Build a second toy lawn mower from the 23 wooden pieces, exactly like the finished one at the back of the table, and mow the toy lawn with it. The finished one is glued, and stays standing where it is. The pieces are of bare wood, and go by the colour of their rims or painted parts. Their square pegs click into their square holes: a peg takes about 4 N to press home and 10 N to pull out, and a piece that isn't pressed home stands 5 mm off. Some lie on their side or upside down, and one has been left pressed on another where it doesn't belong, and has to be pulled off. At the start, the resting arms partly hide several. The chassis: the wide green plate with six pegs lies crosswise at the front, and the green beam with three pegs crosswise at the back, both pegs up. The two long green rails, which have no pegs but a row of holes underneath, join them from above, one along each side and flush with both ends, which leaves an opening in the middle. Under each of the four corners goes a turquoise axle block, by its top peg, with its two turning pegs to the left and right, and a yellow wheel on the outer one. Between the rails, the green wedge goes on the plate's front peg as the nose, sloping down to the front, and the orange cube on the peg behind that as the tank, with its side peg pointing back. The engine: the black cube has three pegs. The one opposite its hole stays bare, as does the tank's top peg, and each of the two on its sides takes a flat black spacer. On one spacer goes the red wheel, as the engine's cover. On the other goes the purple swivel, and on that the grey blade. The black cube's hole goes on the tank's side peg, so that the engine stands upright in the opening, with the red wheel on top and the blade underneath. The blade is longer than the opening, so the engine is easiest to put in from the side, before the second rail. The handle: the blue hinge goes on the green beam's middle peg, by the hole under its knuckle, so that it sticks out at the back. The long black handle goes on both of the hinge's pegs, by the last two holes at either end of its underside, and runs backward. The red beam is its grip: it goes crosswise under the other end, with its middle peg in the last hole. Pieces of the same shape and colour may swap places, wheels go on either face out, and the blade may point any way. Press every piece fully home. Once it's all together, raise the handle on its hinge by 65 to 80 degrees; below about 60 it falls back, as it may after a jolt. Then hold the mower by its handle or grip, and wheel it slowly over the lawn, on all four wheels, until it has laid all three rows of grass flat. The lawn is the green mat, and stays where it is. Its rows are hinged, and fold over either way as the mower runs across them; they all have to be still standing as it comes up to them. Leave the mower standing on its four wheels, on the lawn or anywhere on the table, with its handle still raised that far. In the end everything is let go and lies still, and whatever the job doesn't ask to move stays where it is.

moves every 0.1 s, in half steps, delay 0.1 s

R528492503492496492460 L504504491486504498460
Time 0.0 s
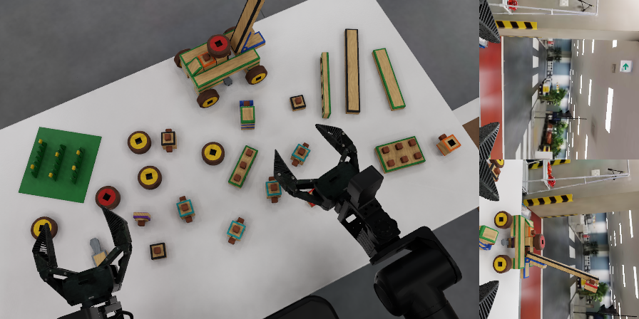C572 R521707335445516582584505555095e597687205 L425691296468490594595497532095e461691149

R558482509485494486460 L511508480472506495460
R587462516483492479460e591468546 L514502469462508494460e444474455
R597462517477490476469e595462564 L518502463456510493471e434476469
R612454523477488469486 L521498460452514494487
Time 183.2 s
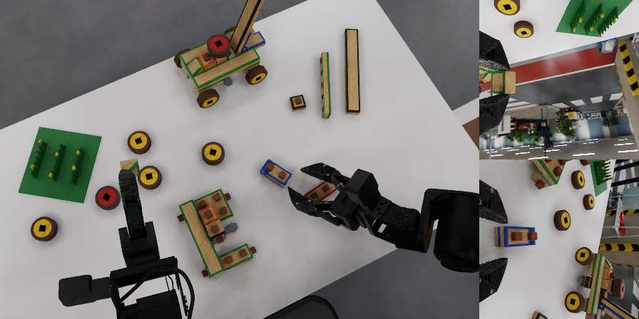C572 R527736321435553555564500577047e629645264 L447693310471522593512404526031e434688177

R497442584503536503500 L514386524547504541490
R494444579503534503500 L523368524551508542490
R490448570503528503500 L528360522551508544490
R491468541501514502500 L540360512549510544490e505500530
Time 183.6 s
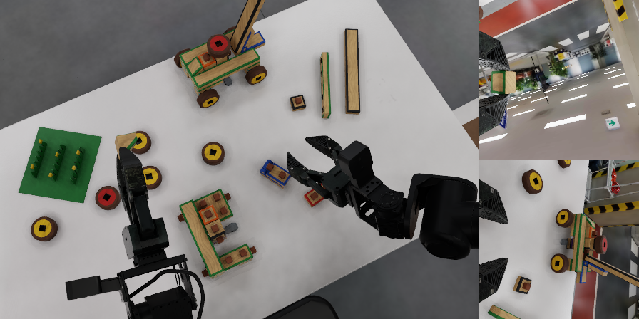C572 R527727336450551570581499559047e628645266 L451667313475479595542410491031e434688180

R492484514 L549362509546510545490e504498532
L560370499544510544490
L570372491546512547490
L587384481545516549490
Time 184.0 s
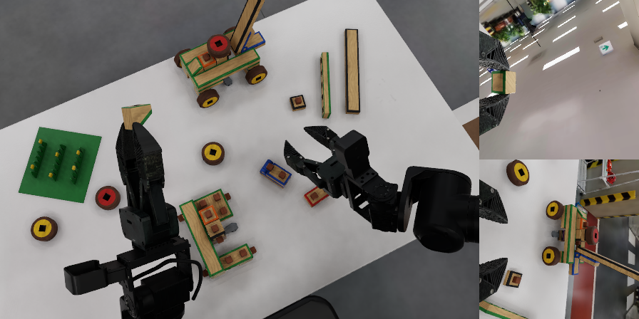C572 R526725338450551570582500558047e627645267 L464640312496444582566437460031e433687187

L597394475545518551490
L612412467546518555490
L620426461547518559490
L629456457544522563490
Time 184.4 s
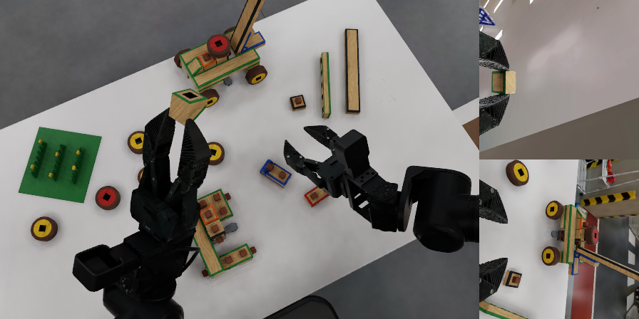C572 R526725338450551570582500558047e627645267 L487622305533426558575483436031e430682196

L632476451543522565490e491474551
L628514450542522569490e496474548
L620538452540524568490
L603574462537522572490
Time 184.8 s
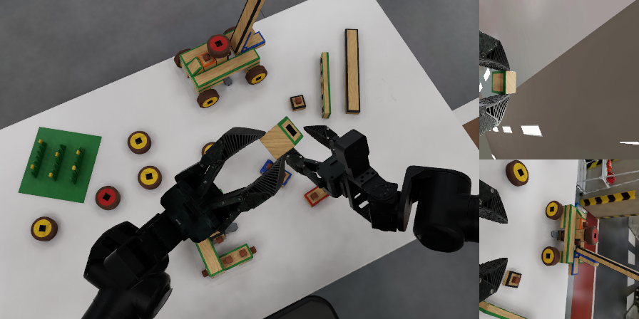C572 R526725338450551570582500558047e627645267 L513624293575439527557539428031e427676206

L592594464537522573490
L564618477531520574490
L545628485529520573490
L517638496525518572490
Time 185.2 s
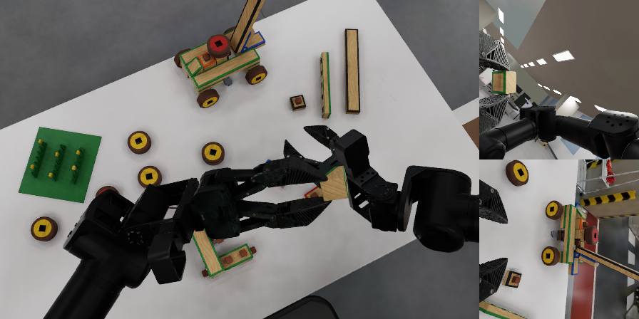C572 R526725338450551570582500558047e627645267 L528648287599484504514575436031e425668216

L499640504523518570490
L474640514519514569490e503464536
L460634521517512569490e504466532
L439624528516508566490
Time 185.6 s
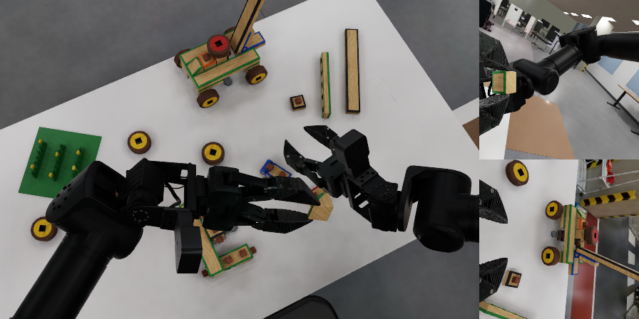C572 R526725338450551570582500558047e627645267 L524678288594535494467579448031e425660223

L429618533516508566490
L414610536514506568490
L408600538511506569490
L394588541511502571490
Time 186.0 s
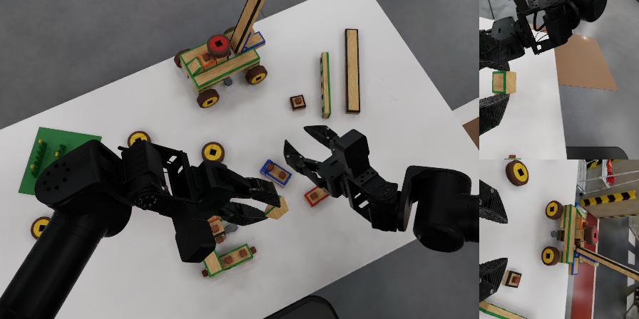C572 R526725338450551570582500558047e627645267 L506702294565575495430558458031e425652229

L388580541510500573490
L390566536510498575490
L397554531509498577490
L434548516506498557490
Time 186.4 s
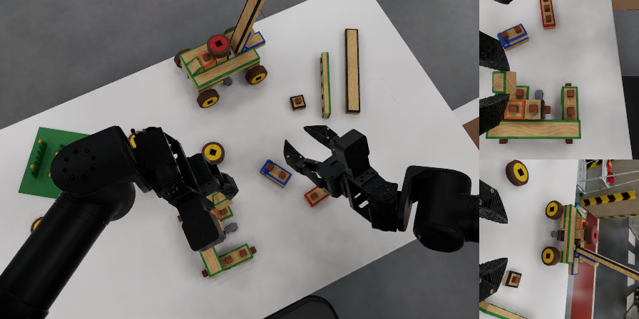C572 R526725338450551570582500558047e627645267 L483718302516599502410516458031e427646233

L468550504505498538490
L488532497501498519490
L503510495
hold
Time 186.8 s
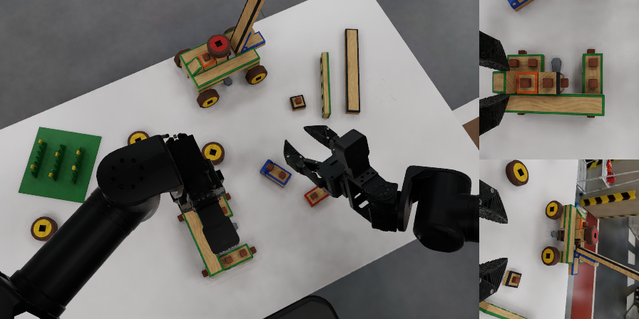C572 R526725338450551570582500558047e627645267 L478724302500600504410501457031e430646235

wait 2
L503504503501500502490
L504510507
L502516500
L498518493
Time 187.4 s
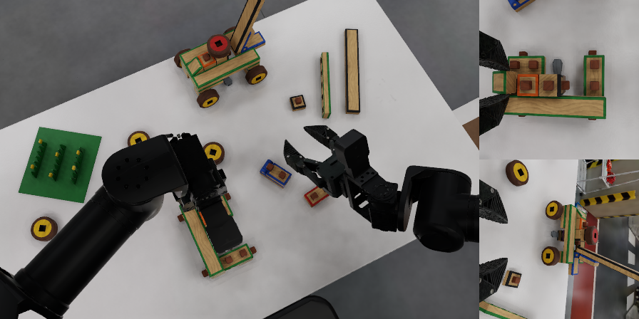C572 R526725338450551570582500558047e627645267 L479725303499600504409501457031e430646235

L496512491
L497506495
hold
hold
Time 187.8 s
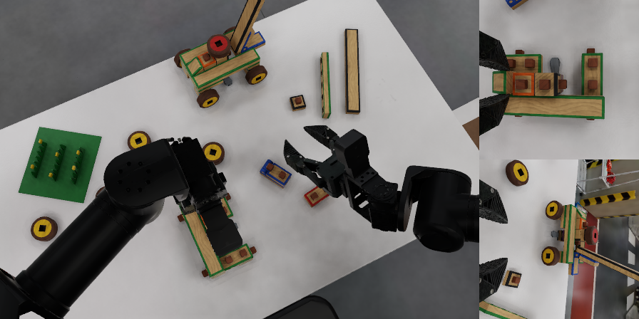C572 R526725338450551570582500558047e627645267 L479727302499600504409501458031e430647235

hold
L496504499
L494504499
L494506499
L498506500
L500506500
L500500500
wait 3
L501500496
L501500494
L501504494
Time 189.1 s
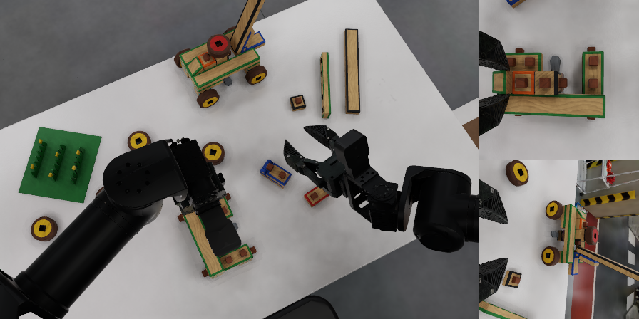C572 R526725338450551570582500558047e627645267 L479727302499600504409501458031e430647235

L497508495
L496510499
L495510505
L499508506
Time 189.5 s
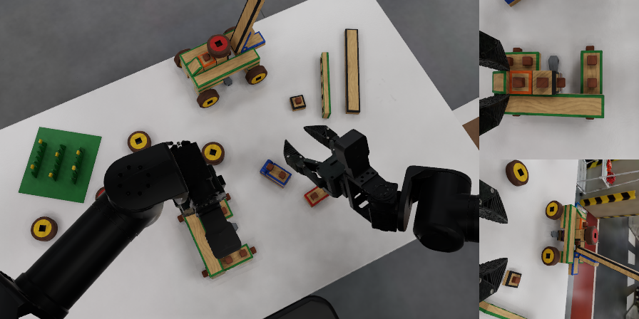C572 R526725338450551570582500558047e627645267 L478729301499600504409501458031e430647234

L503504505
L504504499
L505502495
L503502497
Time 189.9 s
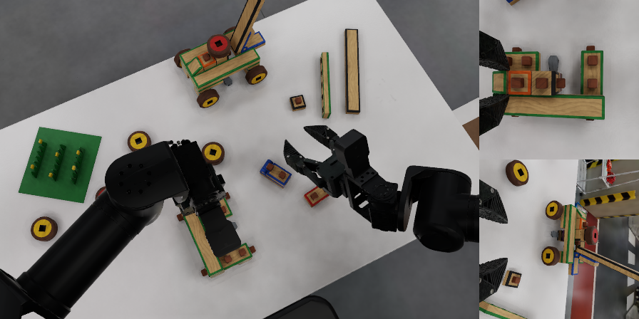C572 R526725338450551570582500558047e627645267 L478729302498600504410500457031e430647235

L499504498
hold
L498502500
hold
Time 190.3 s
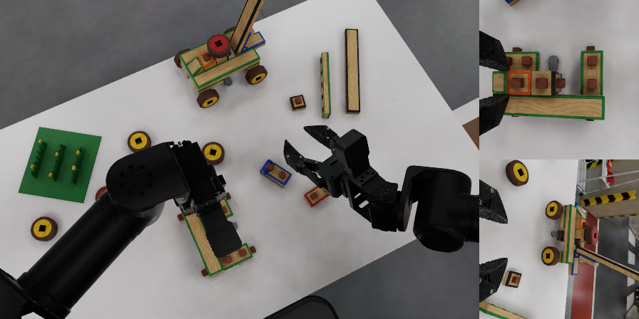C572 R526725338450551570582500558047e627645267 L479729302498600504409500458031e430647235

L499502498
L500500500
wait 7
L500500502
L499500504500502500490
L498502501
L498506500
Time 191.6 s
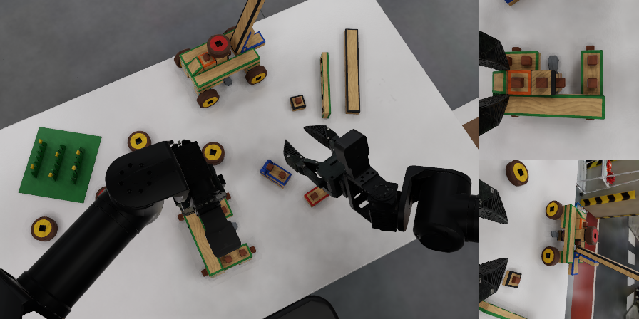C572 R526725338450551570582500558047e627645267 L479729302499600504409500458031e430647235

L500508500
L498510500
L498510500
L500510498
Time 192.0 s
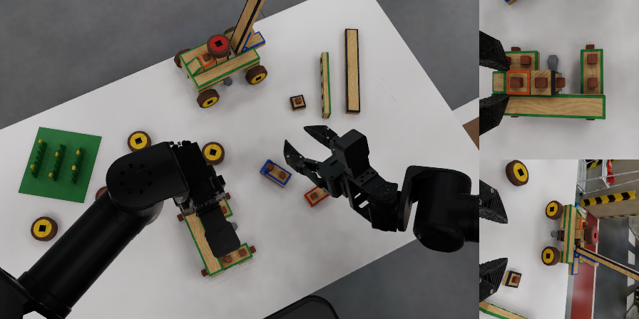C572 R526725338450551570582500558047e627645267 L478730302499600504409500459031e430648235

L500500500
hold
hold
hold
L500502502
L500502502502500500490
L498504501
L498508500
L498510500
L498512500
L499514498
L500500500
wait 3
L500502500500500500515
L500502500500500500515
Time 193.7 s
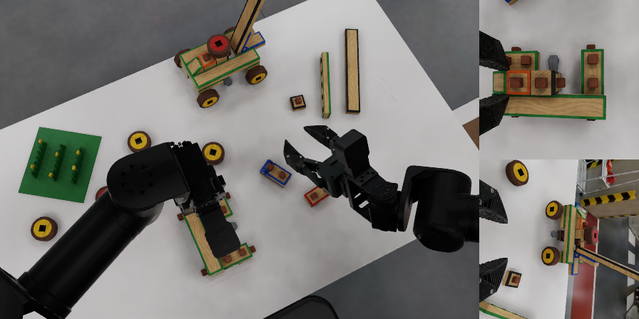C572 R526725338450551570582500558047e627645267 L478730302498600505409501459031e430648235

L500502500500500500514
L502498500500500500507
L502488500
L502478500
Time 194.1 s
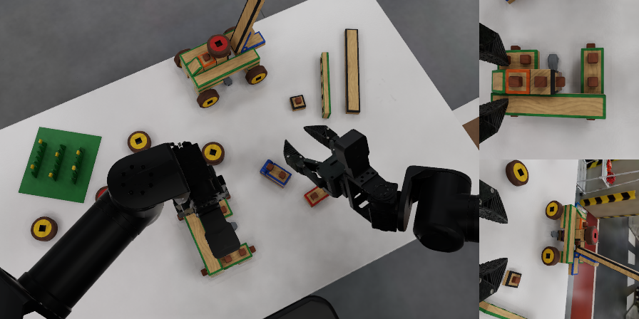C572 R526725338450551570582500558047e627645267 L478730302498600504409500459045e430647235

L502456500
L500440500
L499456504
L499482504
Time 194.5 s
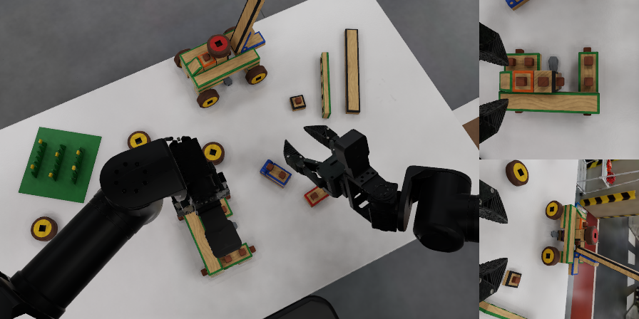C572 R526725338450551570582500558047e627645267 L479722302498600505409500459045e429645235

hold
hold
hold
R518506525488516497485 L466498489504484491500
R539512549477530492485 L433500481507468481500
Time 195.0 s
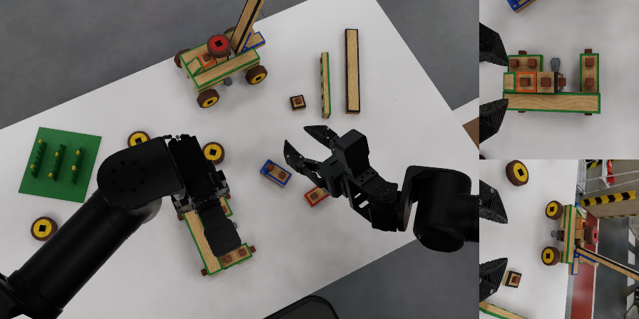C572 R528727339454555570584501554045e626645268 L477721301500600506410503456045e424646230

R547508574471540491488 L394506469509448471500
R552510586466548489494 L392506464511440464500
R553506592463550491500 L375508457514432460500
R550504595463550491500 L371506456515430458500
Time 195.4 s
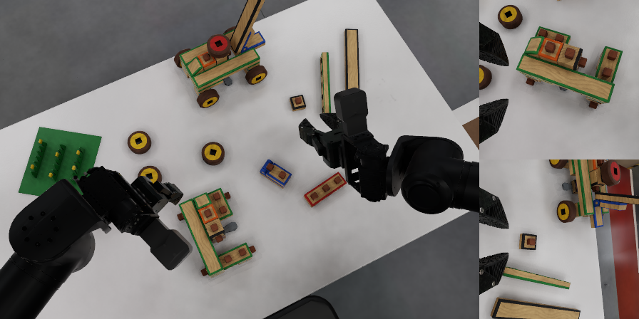C572 R540731352482576563597503523032e619647274 L454722296520596519440527425045e407648207

R547504589468544490500 L365508453513428458500
R538502578473538493500 L365508455512428460500
R520500544486522497500 L369508456512432462500
R501498519498508500500e482512506 L375510457511434464500
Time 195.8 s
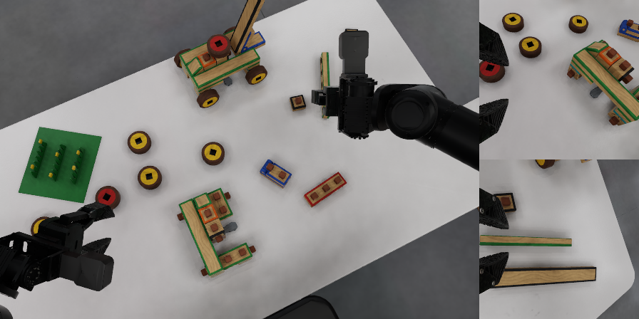C572 R549732367502587550600499497032e609650281 L428722287532585542495546412045e397646179

R496502499 L390510463509446471500e496482418
R500504498 L404512465506456477500
L449506481503476486500
L478508490500492498500
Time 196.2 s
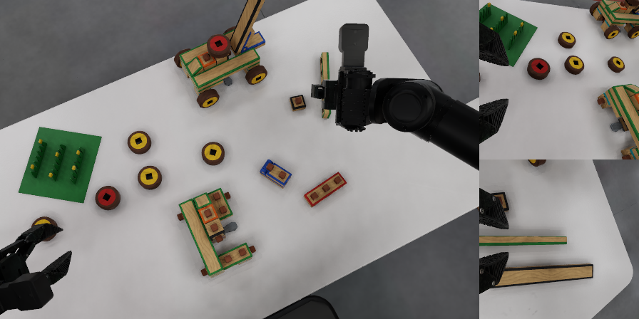C572 R548732367502587550600499497032e607651281 L409724281530577556530549418045e396643166

hold
hold
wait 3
R500518508
R500534516
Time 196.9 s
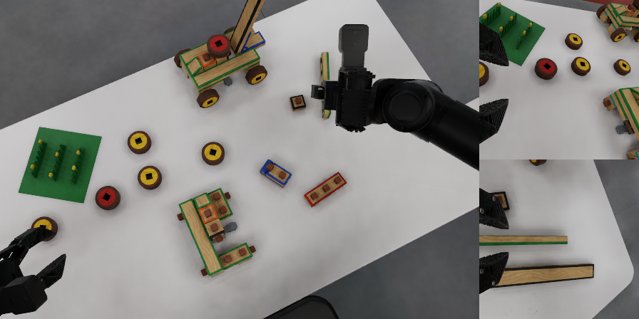C572 R549733367502587550600499497032e606652282 L409724281530576557530549418045e396642165

R501546521
R499546527
R499534520
R497522514
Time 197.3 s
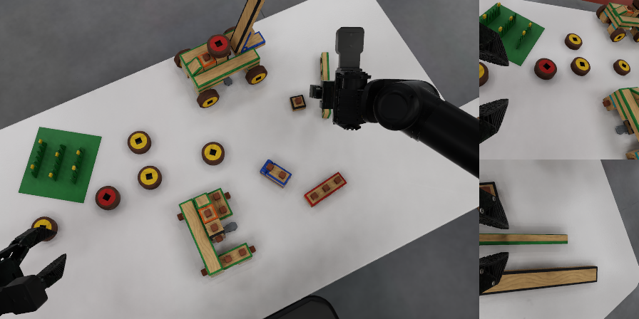C572 R549742371503587550600499497032e602654283 L409724281530576557530549418045e396642165

R498510508
R499504504
R499500504500498500468
R497500503500498502468
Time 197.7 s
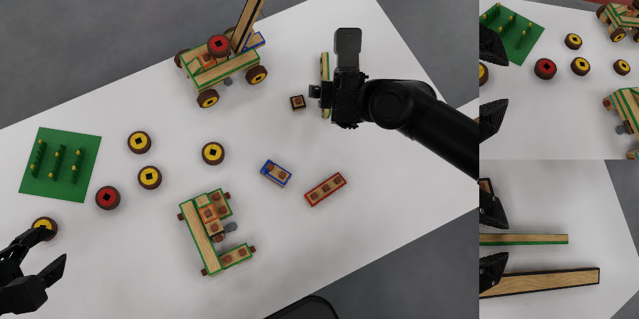C572 R549743372502587549600499497025e600655283 L409724281530576557530549418045e396642165

R500498502500500502476
R500498502500500500485
R500498502500500500485
R500498502500500500485
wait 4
R497470497506492500490
R495442495511482499490
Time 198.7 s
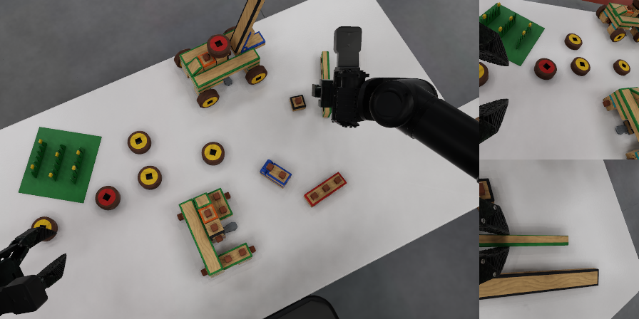C572 R548742372501586550600500499016e603653283 L409724281530576557530549418045e396642165

R488436476524460494490
R478444457535442491490
R464460423538430489490
R459468409540428490490
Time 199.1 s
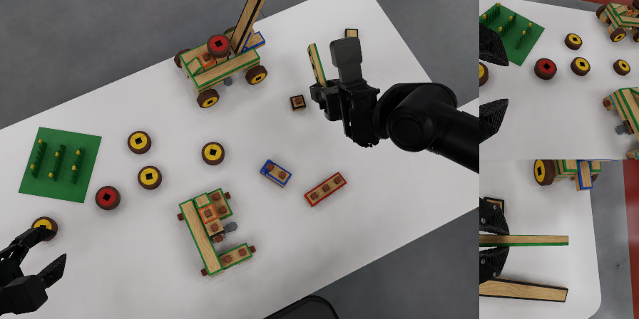C572 R542729366482573566593491535016e615647277 L409724281530576557530549418045e396642165

R456474400540426490490
R455480395540426488490
R455484395540428488490 L534490494508516510500
R453488393538428489490 L569482489516532519500
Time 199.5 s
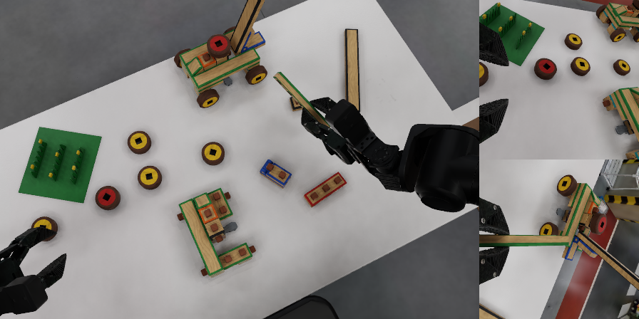C572 R531722348450553569562466571016e627640270 L411723282530576558525552419045e396642164

R453490395538428489490 L602476481523550524500
R454490399540430490490 L611474477527558530500
R455490402540430490490 L622470476531564533500
R457490404540430488490 L626470477532566535500
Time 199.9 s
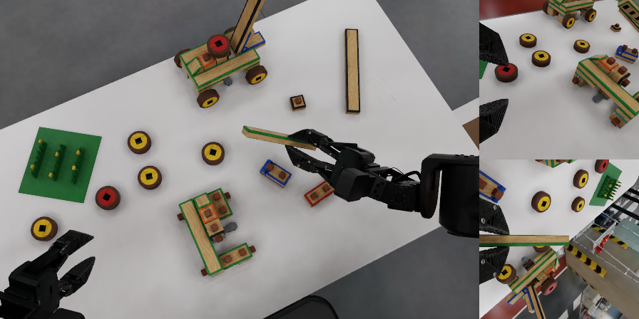C572 R520718327421539547517440578016e630638267 L433718278537572559480568430045e396640163

R457488410540430488490 L630468478532566535500
R454486416542428490490e491518504 L631464480532566535500
R453482420541428492490e485526509 L633462481534568536500
R454482420541430492490 L631462482534568536500
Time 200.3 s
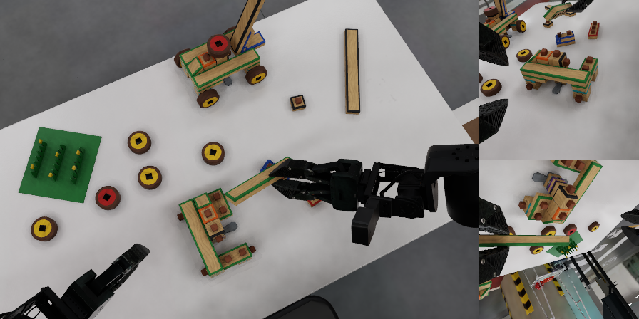C572 R510715308408537512475420554016e628640268 L458712274546570555435569468045e396642166

R453478424541432492490 L626462483533566533500
R452472430539434493490 L622464484533562531500
R452470436534444496490 L605468486528552528500e513538555
R455470441530452497490 L595472485521542522500e516538558
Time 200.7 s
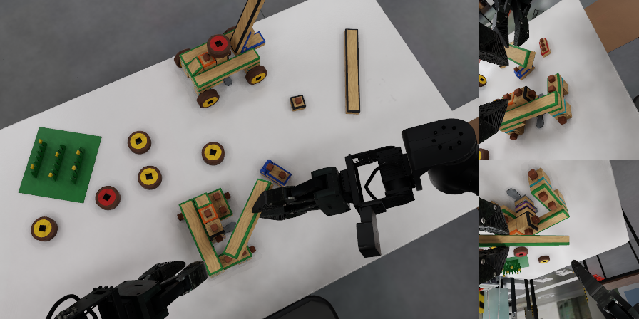C572 R502712293412544481453413514016e623644272 L482706270552570549416552515045e397647174

R472480464517472498490 L553480495512522511500
R486486490506492501490 L517492498503508503500
hold
hold
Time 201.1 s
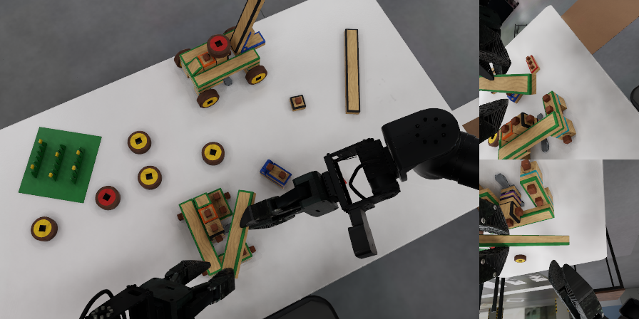C572 R498709288415546474452412502016e620645275 L489704270554570547416548526045e399651180

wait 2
L504510507
L511520515500498500500
L524530521
L529538522
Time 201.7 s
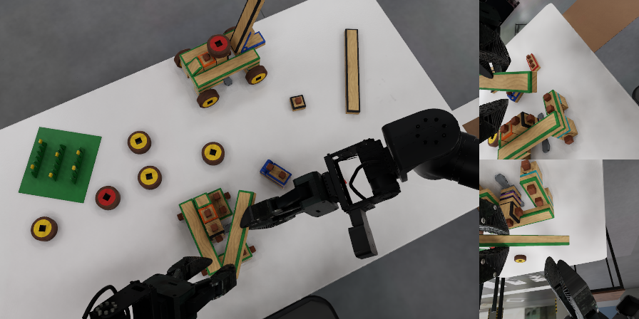C572 R498709288415546474452412502016e620645275 L491707273553570548416547526045e400653183

L525530515
L516520510
L507512506
L505508503
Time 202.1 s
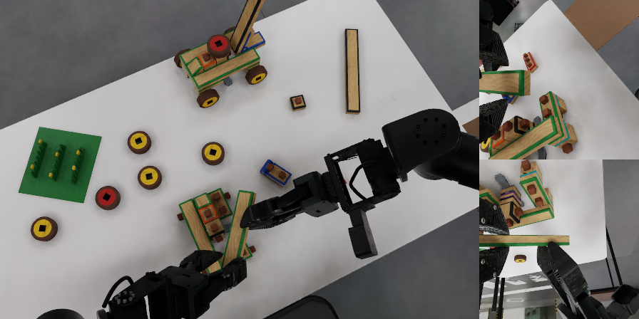C572 R498709288415546474452412502016e620645275 L494711275554570547416547525045e402657186

L502504500500500500460
L502502500500500500460
L500502500500498500463
L500502500500498500470
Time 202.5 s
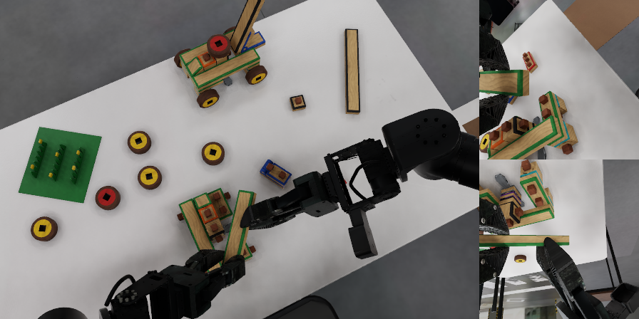C572 R498709288415546474452412502016e620645275 L495712275553570548416547525031e403657186

L500502500500500500470
L500500500500500500470
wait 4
R500500500500500500517
R500500500500500500517
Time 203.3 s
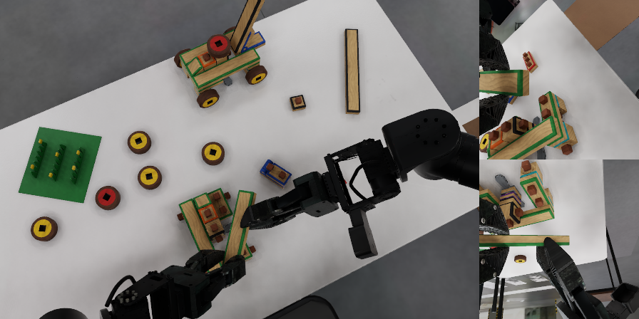C572 R498709288415546474452412501016e620645275 L495712275553570548416547525031e403658186

R500500500500500500515
R502500500500500500507
R517492504
R531484508
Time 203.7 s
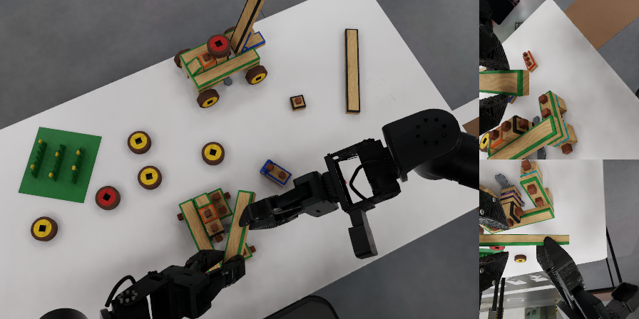C572 R499709288415546474452412502031e621643274 L494712275553570548415547525031e403658186

R559470521
R579458529
R555474527
R521492514
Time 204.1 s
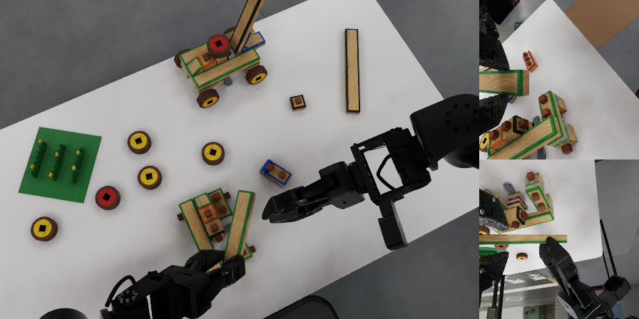C572 R511703292415546474452412502031e625638272 L494712275553570548415547525031e403658187

hold
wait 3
R509506531489514503500 L502510509495484513490
R518512560476530506500 L503518519492466525490
R528526584465544508500 L521516522490456532490
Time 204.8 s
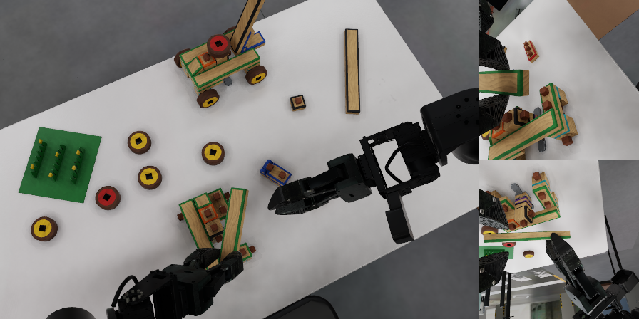C572 R512702298411541479455412513031e626637272 L493714278539576552409539512031e408662191

R530528590460550510500 L521520524486448538490
R536534600456556511500 L529524524484446537490
R539534605454560511500 L525534525486444540490
R539536599454558509500 L515554514488458530490
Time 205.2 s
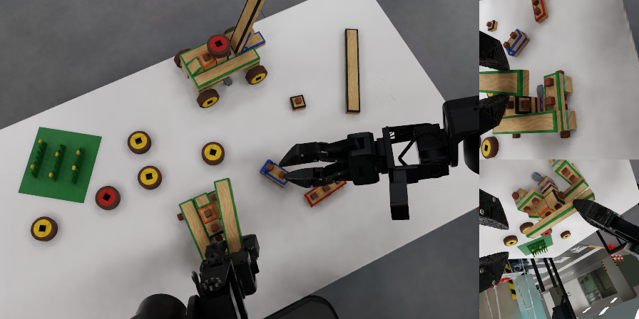C572 R518706319405529506478419554031e626640270 L494718284492586551405510470031e424674205

R535534589456554509500 L512568503491474520490
R530530576463544509500 L494548499495486513490
R524528566469536509500 L503518497
R513518536484520504500 Le492490508
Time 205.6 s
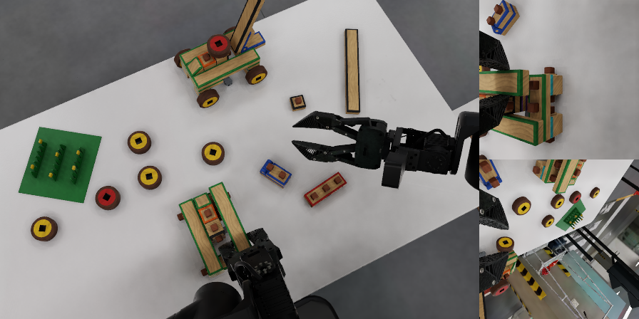C572 R525710337409527530507436577031e627642269 L496727285480586546409500459031e437679211

R505512505496504499500 Le492490508
R501504496 L495498503
R500504498 L496498501
hold
